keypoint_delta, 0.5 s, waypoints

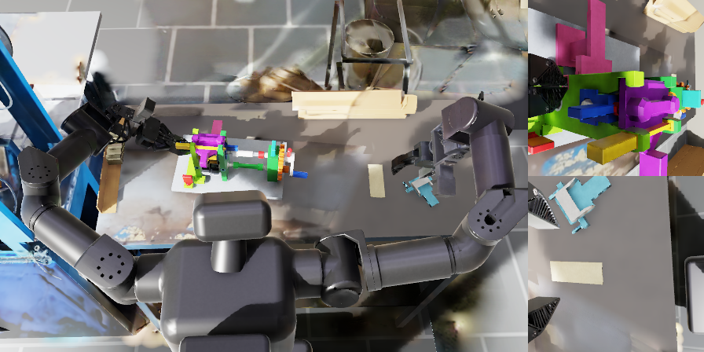R 410 1127 699, -19 96 21, -98 -20 3, 76. L -240 1181 817, 82 57 -8, -9 0 -100, 0. Camera 1276, 0 85 52, 100 0 0

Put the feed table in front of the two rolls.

R538505490506495523497502493 L500500500
